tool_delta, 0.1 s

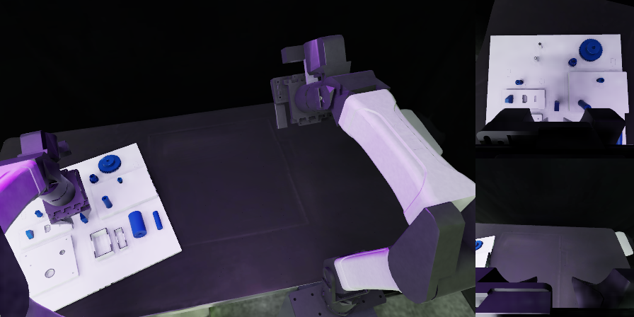R 130 497 517, -19 67 71, 97 1 25, 73. L -371 660 356, -19 92 33, 89 2 46, 32. Camera 719, 0 78 63, 100 0 0

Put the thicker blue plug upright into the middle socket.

R500500500500500500501 L503502497497505506501
